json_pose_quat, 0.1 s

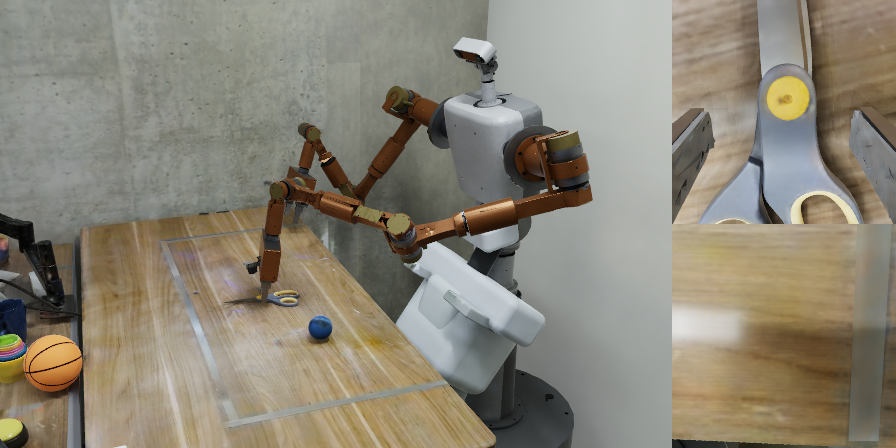R 422 -450 54, 29 1 -96, 3 -100 0, 84. L 645 39 27, 16 -3 -99, -22 -98 0, 49. Camera 1039 1676 830, -32 -88 -34, -94 34 0
{"right": {"position": [0.422, -0.450, 0.054], "rotation": [0.004, -0.989, -0.014, -0.145], "gripper": 0.084}, "left": {"position": [0.645, 0.039, 0.027], "rotation": [0.007, 0.990, -0.111, 0.083], "gripper": 0.049}}

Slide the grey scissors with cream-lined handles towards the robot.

{"right": {"rotation": [0.005, -0.989, -0.015, -0.145]}, "left": {"position": [0.646, 0.039, 0.024], "rotation": [0.008, 0.990, -0.112, 0.083], "gripper": 0.045}}
